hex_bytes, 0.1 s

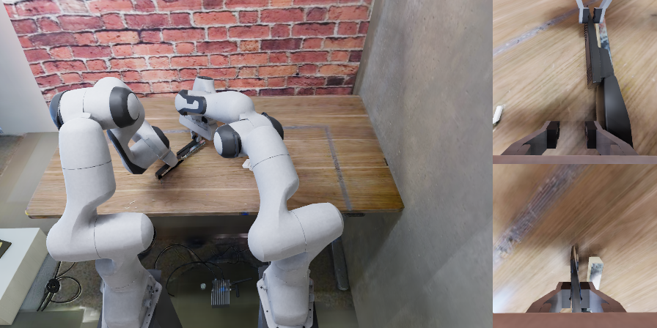R -227 1070 1130, -21 94 -26, 78 0 -63, 10. L -355 1084 1017, 20 95 24, 77 0 -63, 29. Camera 1113, 0 74 67, 100 0 0

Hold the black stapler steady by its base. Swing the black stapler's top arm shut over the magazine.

8008008007FE8047F9FFF8038537FF80281C7FD18B
